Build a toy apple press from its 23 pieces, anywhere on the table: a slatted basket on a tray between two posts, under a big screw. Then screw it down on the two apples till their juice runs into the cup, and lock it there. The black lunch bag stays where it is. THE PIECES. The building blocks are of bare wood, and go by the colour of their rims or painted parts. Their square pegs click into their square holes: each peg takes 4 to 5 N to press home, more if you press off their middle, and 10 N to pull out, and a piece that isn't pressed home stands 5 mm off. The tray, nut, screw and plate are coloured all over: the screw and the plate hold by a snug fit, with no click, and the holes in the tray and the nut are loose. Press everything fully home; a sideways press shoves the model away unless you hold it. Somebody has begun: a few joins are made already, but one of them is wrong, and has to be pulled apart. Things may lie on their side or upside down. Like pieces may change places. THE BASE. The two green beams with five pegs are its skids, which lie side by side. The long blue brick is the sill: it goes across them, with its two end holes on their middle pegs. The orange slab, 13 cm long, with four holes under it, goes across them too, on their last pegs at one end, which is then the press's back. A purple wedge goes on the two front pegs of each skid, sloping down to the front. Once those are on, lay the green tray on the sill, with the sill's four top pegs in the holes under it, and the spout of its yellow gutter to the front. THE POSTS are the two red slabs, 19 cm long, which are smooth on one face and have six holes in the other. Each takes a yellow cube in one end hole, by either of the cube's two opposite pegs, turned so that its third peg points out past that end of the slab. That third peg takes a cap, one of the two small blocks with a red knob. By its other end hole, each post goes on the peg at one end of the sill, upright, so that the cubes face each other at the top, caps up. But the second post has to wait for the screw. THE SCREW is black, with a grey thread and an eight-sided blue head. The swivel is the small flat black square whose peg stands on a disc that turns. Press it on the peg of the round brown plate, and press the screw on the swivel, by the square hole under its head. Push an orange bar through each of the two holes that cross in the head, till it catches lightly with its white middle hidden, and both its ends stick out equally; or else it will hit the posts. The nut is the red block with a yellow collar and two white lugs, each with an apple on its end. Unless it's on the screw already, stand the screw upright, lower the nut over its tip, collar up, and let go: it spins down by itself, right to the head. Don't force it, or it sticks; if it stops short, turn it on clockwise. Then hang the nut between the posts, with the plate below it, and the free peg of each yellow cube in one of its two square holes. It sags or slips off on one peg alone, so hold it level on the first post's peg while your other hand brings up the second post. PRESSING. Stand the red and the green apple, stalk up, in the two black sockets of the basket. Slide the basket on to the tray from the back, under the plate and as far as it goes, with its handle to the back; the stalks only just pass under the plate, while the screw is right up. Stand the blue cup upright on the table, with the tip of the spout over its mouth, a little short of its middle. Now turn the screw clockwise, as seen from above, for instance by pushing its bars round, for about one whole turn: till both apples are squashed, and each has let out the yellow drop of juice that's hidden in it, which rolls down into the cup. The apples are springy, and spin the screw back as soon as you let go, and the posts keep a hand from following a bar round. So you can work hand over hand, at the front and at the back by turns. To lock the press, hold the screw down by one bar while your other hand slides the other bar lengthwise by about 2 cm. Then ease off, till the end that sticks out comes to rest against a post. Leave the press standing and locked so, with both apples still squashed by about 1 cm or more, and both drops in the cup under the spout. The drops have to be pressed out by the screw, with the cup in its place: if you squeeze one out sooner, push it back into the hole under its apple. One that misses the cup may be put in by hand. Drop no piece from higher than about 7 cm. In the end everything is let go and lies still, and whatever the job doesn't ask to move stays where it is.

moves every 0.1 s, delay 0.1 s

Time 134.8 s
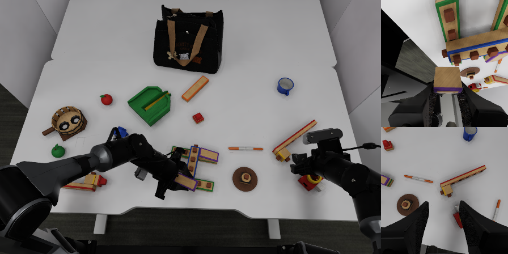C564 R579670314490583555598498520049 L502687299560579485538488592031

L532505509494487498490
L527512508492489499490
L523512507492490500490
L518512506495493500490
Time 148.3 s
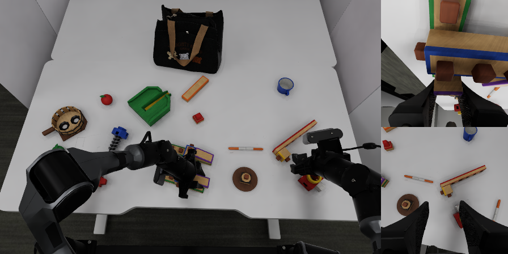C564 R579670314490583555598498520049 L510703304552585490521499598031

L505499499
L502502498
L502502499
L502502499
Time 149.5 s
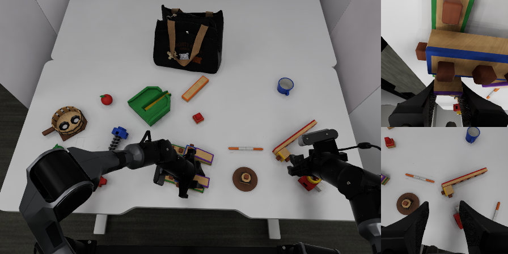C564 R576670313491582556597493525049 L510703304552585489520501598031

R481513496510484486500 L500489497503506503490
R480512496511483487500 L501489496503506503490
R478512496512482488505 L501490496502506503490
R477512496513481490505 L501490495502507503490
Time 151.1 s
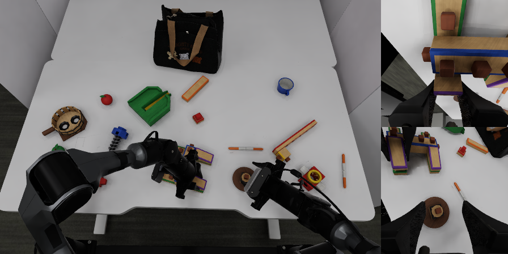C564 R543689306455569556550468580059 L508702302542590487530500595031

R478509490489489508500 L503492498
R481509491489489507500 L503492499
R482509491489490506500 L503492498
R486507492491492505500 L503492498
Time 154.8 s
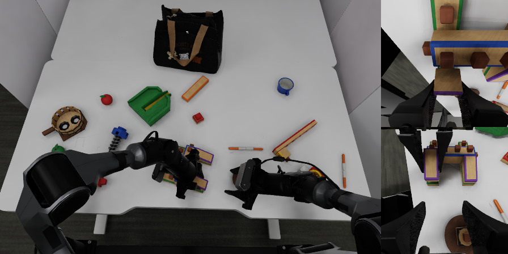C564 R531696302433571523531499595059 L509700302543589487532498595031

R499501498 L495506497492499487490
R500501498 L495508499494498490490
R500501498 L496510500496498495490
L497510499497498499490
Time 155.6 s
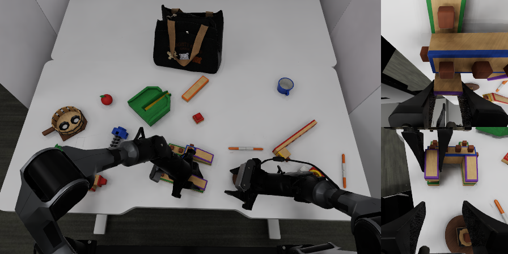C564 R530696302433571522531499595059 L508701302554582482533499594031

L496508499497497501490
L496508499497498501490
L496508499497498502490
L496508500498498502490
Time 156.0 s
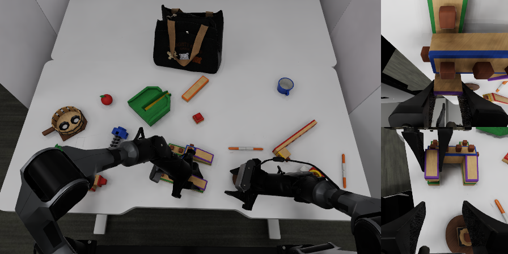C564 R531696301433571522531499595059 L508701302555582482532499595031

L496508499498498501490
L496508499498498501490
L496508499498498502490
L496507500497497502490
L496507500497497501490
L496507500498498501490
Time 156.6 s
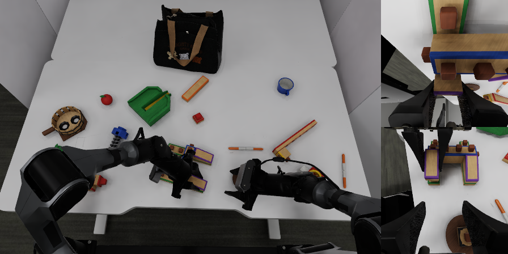C564 R531696301433571522531499595059 L508701301555582482532499595031

L496507500
L496507500498498501490
L496507500498498502490
L496507500498498502490
L497507500498498501490
L497507500498498501490
L496507500498498501490
L496507500498498501490
L496507500498498502490
L496507500498498502490
L495509501497496502490
L493510501496495502490
L493511501497496502490
L494512501497496502490
L495511501497496501490
L496510501497497501490
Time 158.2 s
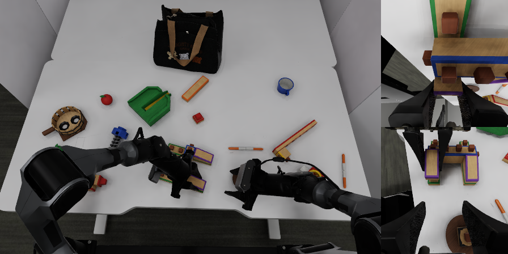C564 R531696301433571522531499595059 L507701302554582482531500595031

L496509501498497501490
L496509501498497501490
L496508501498497501490
L496508501498497502490
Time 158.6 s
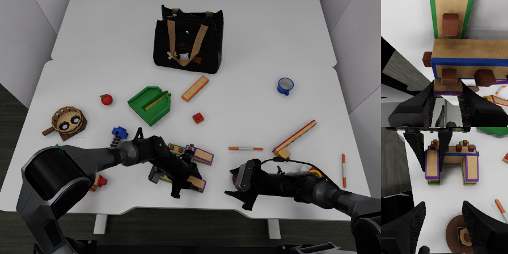C564 R531696301433571522531499595059 L507702302555582482531500595031

L496509501498497502490
L496509501498497502490
L496508501498497502490
L496508501498497502490
L496508501498497502490
L496508501498498501490
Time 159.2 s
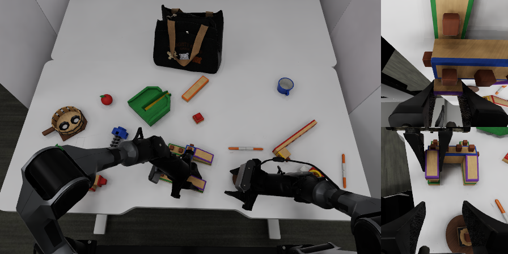C564 R531696301433571522531499595059 L507702302555582482531501595031

L496508501499498501490
L496507501
L497506500
L497506501
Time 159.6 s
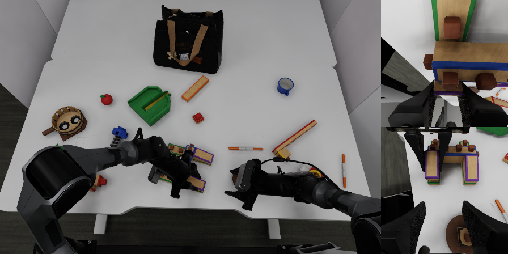C564 R531696301433571522531499595059 L507703302554582481531501595031

L497505501
L497505501
L497505501499498501490
L498505501
L498505501
L497505501
L497505501
L498505501
L498505501
L497507501
L497508501
L496509501
L496510501499498502490
L496512501499497502490
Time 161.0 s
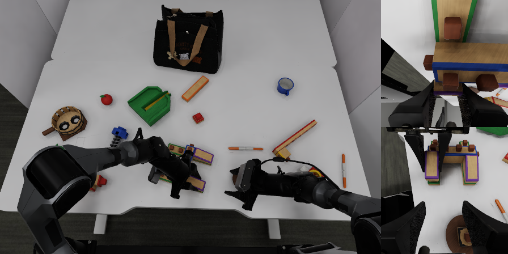C564 R531696301433571522531499595059 L507703301555582481531501595031

L496513501499497502490
L496514501499498502490
L495514500498498502490
L496510499
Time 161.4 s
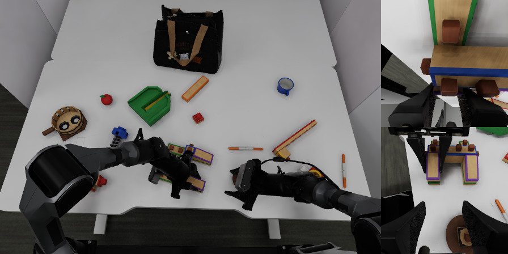C564 R531696301433571522531499595059 L507704302554582482530501595031

L496509500498498502490
L496509499498498502490
L496509500
L496510500
L496509500
L496509499
L496509499
L496510500
L496509500
L496509500
L496509499
L496509500
L496509500
L496509499
L496509500
L496509500
L496509499
L496509499
L496509500
L496509500
L496509500
L496509499
L496509499
L496509500
L494514499499500503490
L492518498500500504490
L490522496500501505490
L488525495500502506490
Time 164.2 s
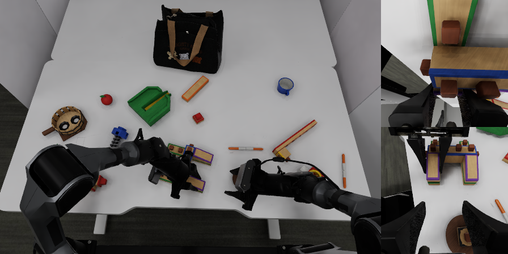C564 R531696301433571522531499595059 L507705302555582482531501595031

L484529493499502508490
L481534492499502509490
L482532492499501509490
L483530494499501508490
L483531494499501508490
L483531494499501508490
L489522496499501506490
L494514498500500503490
L499507500500499501490
L503500500499499499490
L502501500
L501503500
L501503500
L501503501
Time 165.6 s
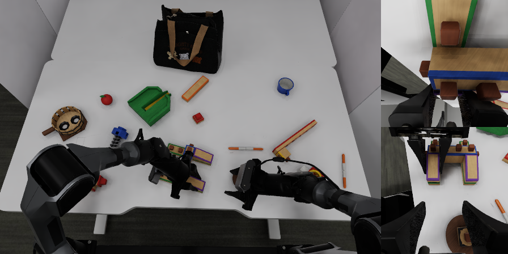C564 R531696301433571522531499595059 L507705302555582482531500595031

L501503500
L501503500
L501503500
L501503500
L494513497502500504490
L488523494504502508490
L489521494501502509490
L491519495498501509490
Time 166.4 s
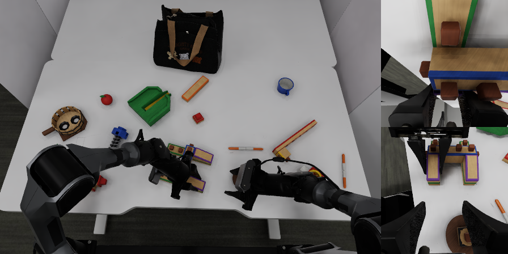C564 R531696301433571522531499595059 L507705302554582483531499595031

L486525494495501509490
L481531493493502510490
L481531494494501507490
L482530494494500505490
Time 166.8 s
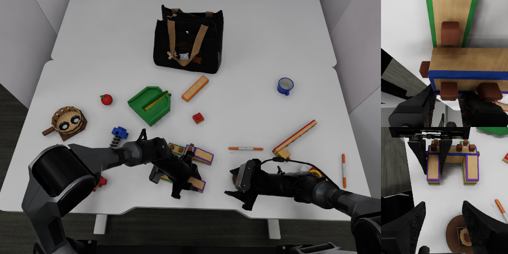C564 R531696301433571522531499595059 L507705302552584482532501595031

L482530493496501503490
L483529494498500502490
L483529494500500503490
L482530493501498504490
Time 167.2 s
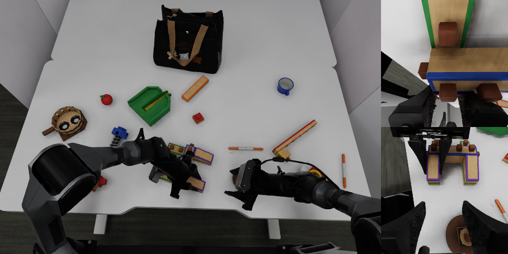C564 R531696301433571522531499595059 L507705302554582481535498594031

L479534491500498509490
L476539489500498513490
L476538490498497515490
L477537489497498516490
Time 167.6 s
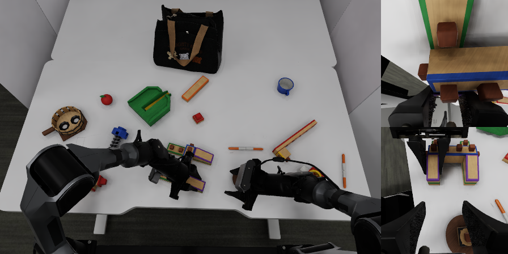C564 R531696301433571522531499595059 L507705302556581484535495594031

L476537490495499514490
L476536492494500511490
L477536491495500510490
L478534490495501510490
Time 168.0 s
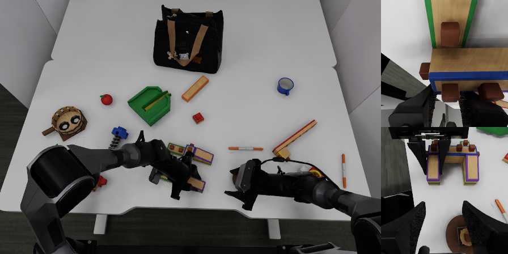C564 R531696301433571522531499595059 L507706302554583484533497595031

L485524494496500506490
L491514496496500503490
L498505498497499500490
L504496500497498497490
L502498499496499498490
L501500499496499499490
L501501499497499499490
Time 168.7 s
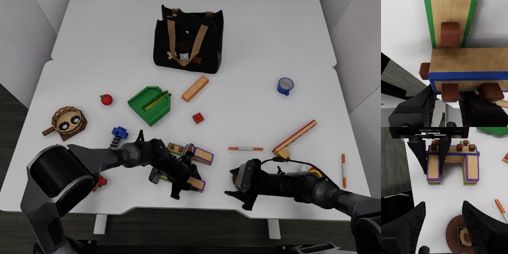C564 R531696301433571522531499595059 L507705302554582484533497595031

L501501499
hold
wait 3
L501501499498499500514
L501502499498499500510
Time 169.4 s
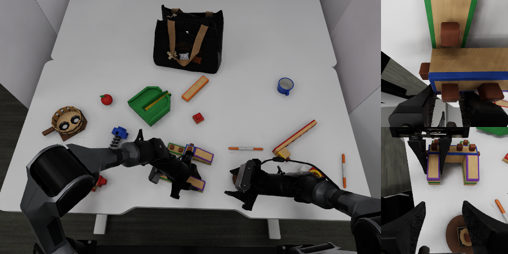C564 R531696301433571522531499595059 L507705302555582483532498595032

L494489501498499500507
L487475504
L481463506
L478455507
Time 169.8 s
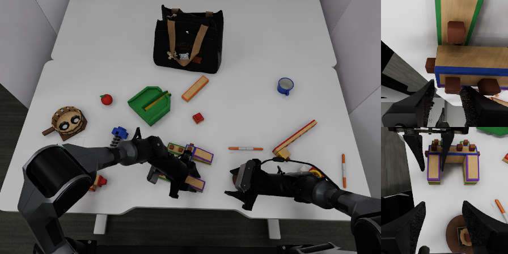C564 R531696301433571522531499595059 L505702302555581481531502595040

L478453507503501501500
L479453508504501500500
L489466516509505498500
L498479522514509496500
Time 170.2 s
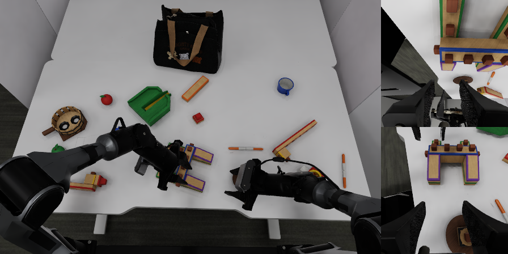C564 R531696301433571522531499595059 L499688305555581482531500595040

L506490529519512495500
L509495532522514495500
L510499536523514496504
L510500538524513495500
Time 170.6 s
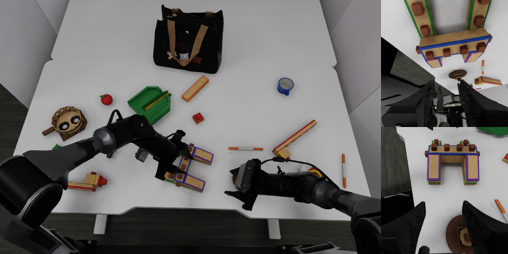C564 R531696301433571522531499595059 L500685312558581487544483588041

L510500539524513496500
L510499539525512496500
L509499539525512497500
L508499539525512497500
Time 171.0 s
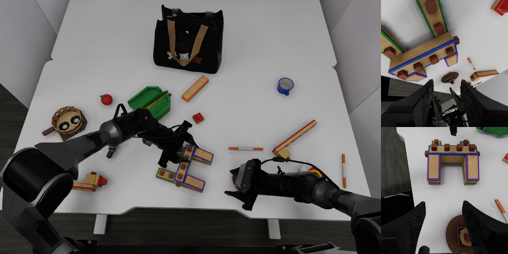C564 R531696301433571522531499595059 L504687322561579496555462574043

L508499539525512498505
L507499539525512499505
L505498540525511500505
L504498540526511501500
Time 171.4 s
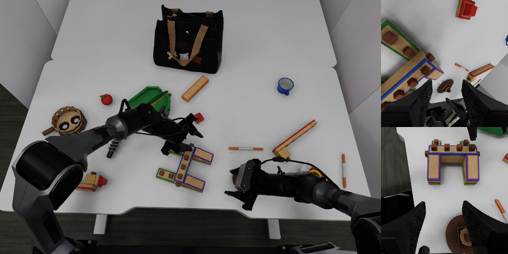C564 R531696301433571522531499595059 L507689333563577505563445554048

L503498539526511502500
L503499539526511503500
L502499539526511504500
L501499539526511504500
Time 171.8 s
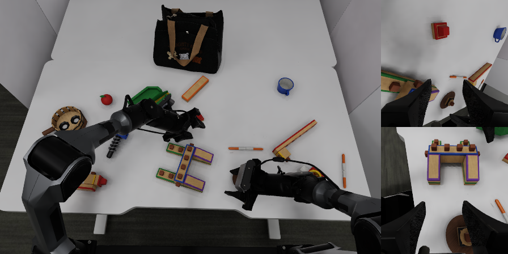C564 R531696301433571522531499595059 L508691343564575515570435529050

L500499539525510505505
L499498538525510505505
L498498538525510506500
L497498538525510507500
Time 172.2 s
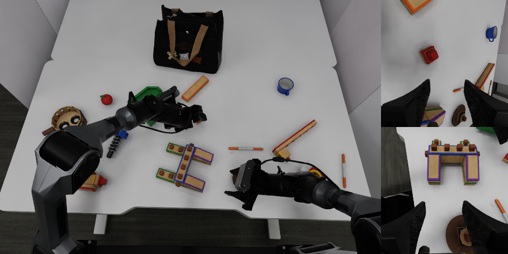C564 R531696301433571522531499595059 L509693353564573524575434503054

L496499538525509508500
L495499537525509509500
L494499537525509510500
L493499537525509511500
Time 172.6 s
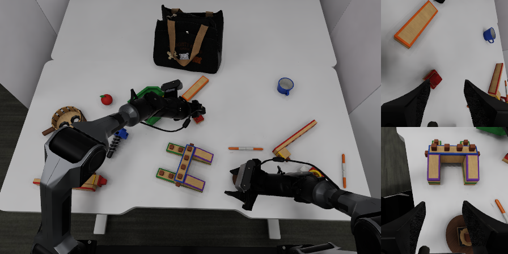C564 R531696301433571522531499595059 L508696364562571533578442478054

L492499536524509511500
L492499535524508512500
L491499535523508513500
L490499535523507513500
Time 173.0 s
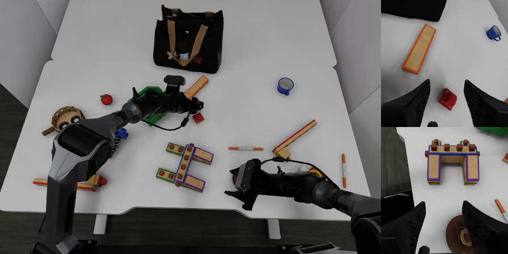C564 R531696301433571522531499595059 L507699373559569542580458456054

L492496525516505509500
L492496523515504509500
L492495522514503509500
L492496522515504509500
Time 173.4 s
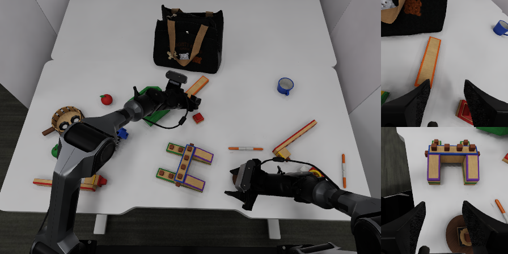C564 R531696301433571522531499595059 L505701380556567549579475444054

L493494518511502506500
L494494516510502506500
L494493515509501505500
L493493515510501506500
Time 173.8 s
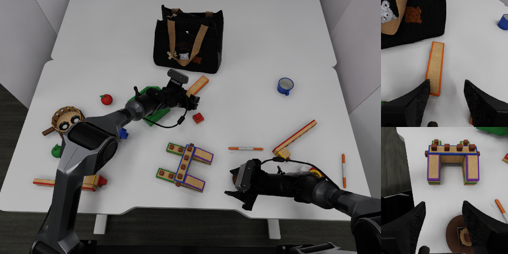C564 R531696301433571522531499595059 L504702384554566552577485438054

L493494515509501506500
L493494515509501506500
L494493515509501506500
L495493512508501505500
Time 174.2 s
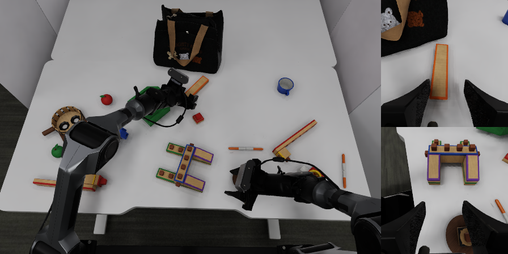C564 R531696301433571522531499595059 L502703387552565555576493435054

L496492510506500503500
L497491508504499501500
L497490507504498500500
L498490507503498500500
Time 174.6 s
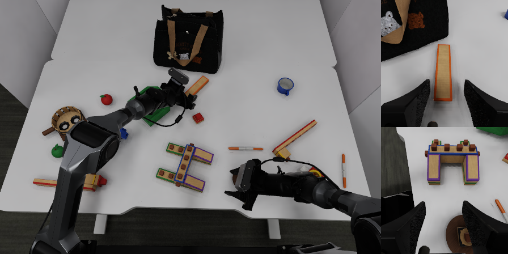C564 R531696301433571522531499595059 L502704388551565556575498434054

L497490507503498501500
L497491506503498501500
L497491506504499501500
L498490506504499501500
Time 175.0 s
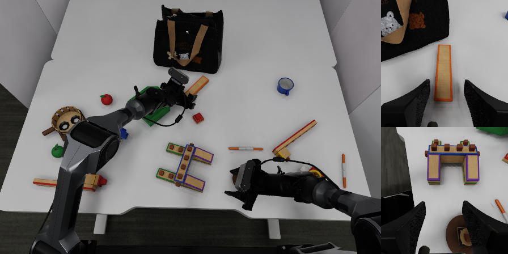C564 R531696301433571522531499595059 L502704388551565556575498434054

L498491506503498500500
L497491506503498500500
L497491506503498500500
L497491506503498501500
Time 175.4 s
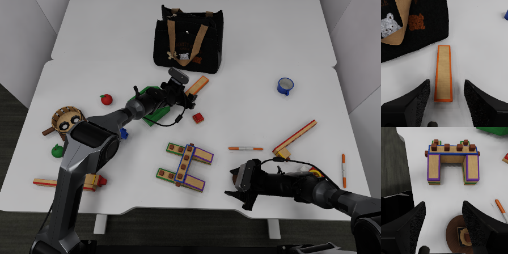C564 R531696301433571522531499595059 L502704388552565556575498434054

L497492506503498501500
L497492506503498501500
L497491506503499501500
L498491506503499501500
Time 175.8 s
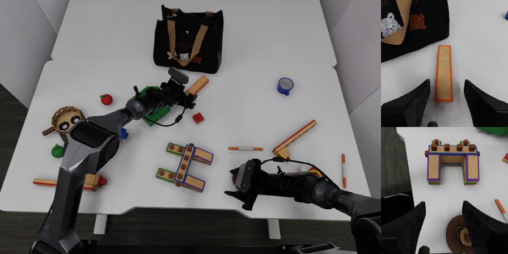C564 R531696301433571522531499595059 L502704388551565556575498434054

L498491506503499501500
L498491506503499501500
L498491505503499501500
L498491505503499500500
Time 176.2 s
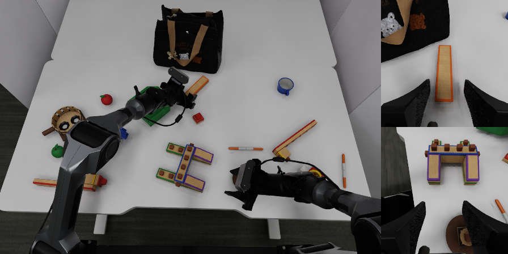C564 R531696301433571522531499595059 L502704388551565556575498434054

L498491506504499500500
L498491505503499500500
L498492505503499501500
L498493505
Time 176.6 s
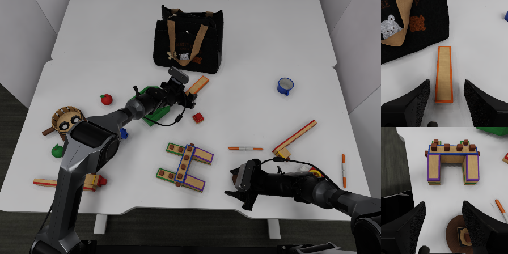C564 R531696301433571522531499595059 L502703388551564557575498434054

L497493505503499501500
L497492505503499501500
L498492505503499501500
L498492505503498500500
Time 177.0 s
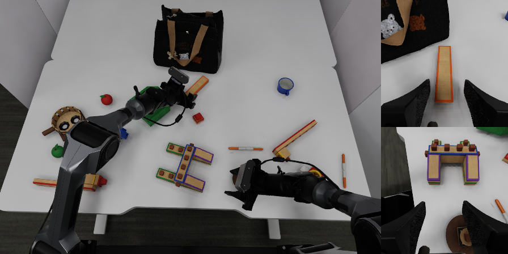C564 R531696301433571522531499595059 L502703388551565556575498434054

L502496512503498500500
L505500517503499501500
L506501519503499500500
L505498513503500501500
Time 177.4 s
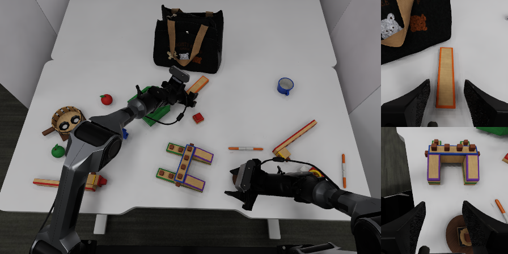C564 R531696301433571522531499595059 L503705391551564557576498435054

L505497511
L506495510
L506495510
L506495509
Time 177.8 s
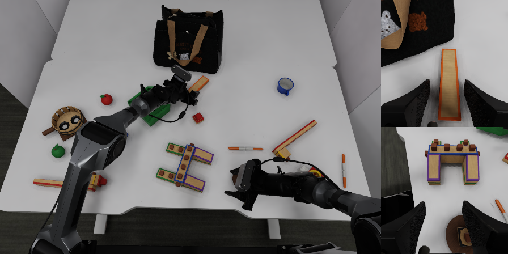C564 R531696301433571522531499595059 L504707394551564558576499435054

L507495509
L507495509
L507495508
L506493505
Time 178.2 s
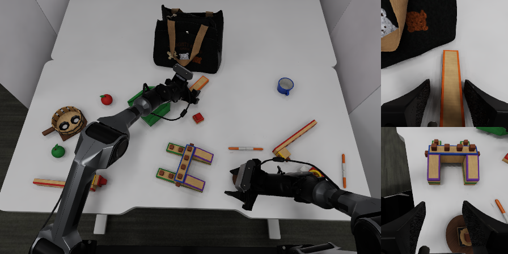C564 R531696301433571522531499595059 L505709397550564558576499435054

L505491503503500500500
L504490502503500500489
L504490502503500500489
L504490502503500500494
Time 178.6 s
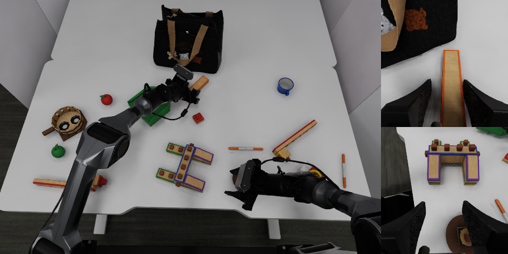C564 R531696301433571522531499595059 L505710397550565557576499435047

L504490502503500500500
L504490503503500500500
L504490503503500500500
L503490503503500500460
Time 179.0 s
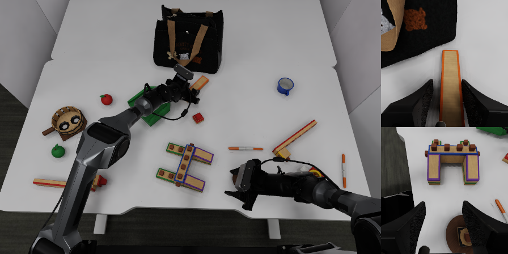C564 R531696301433571522531499595059 L506710397550565557576498435044

L503490503503500500460
L502490503503500500470
L502490503503500500470
L503490503503500500470
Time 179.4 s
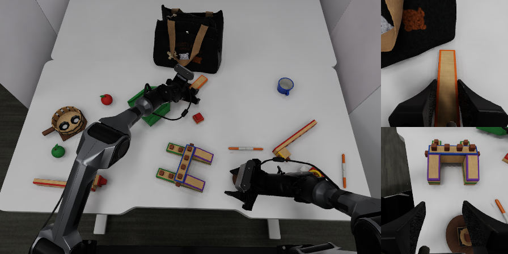C564 R531696301433571522531499595059 L506710397550565557576499435031

L502490503503500500490
L502490503503500500490
L502490503503500500490
L502490503503500500490
L502490503503500500490
L502491503503500500490
L502491503503500500490
L501492503
L500492503
L500492503
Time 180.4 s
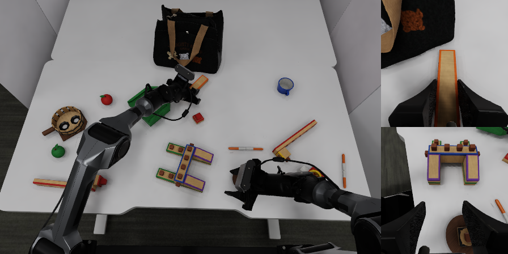C564 R530696301433571522531499595059 L506709397550565558576499435031

L500492503
L500492503
L500492503
L500492503
L500493503
L500494502
L500494502
L500494502
L500495502
L500495502
L500496502
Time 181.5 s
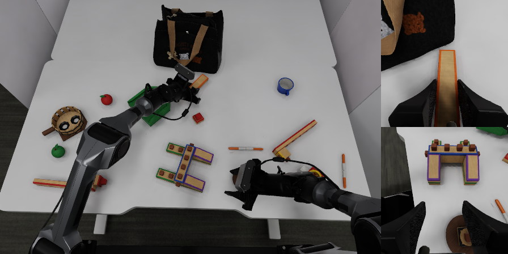C564 R530696301433571522531499595059 L506709397550564558576500435031

L501496502
L501496502
L501496501
L500497501
L500498501
